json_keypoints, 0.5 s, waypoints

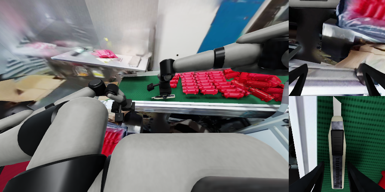R 452 -83 26, 4 -16 -99, 100 -4 5, 38. L 351 179 -23, 0 -3 -100, -3 100 -3, 89. Base. Camera 62 58 428, 69 0 -72, -1 -100 0
{"right": {"points": [447.6, -64.5, 144.8, 423.5, -82.3, 25.1, 481.1, -84.6, 27.8]}, "left": {"points": [351.9, 182.3, 97.1, 349.8, 233.4, -24.5, 352.8, 124.1, -21.3]}, "base": [0.0, 0.0, 0.000]}

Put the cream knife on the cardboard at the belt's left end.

{"right": {"points": [449.4, -68.2, 134.0, 438.1, -87.0, 14.8, 472.1, -88.2, 16.7]}, "base": [0.0, 0.0, -0.001]}
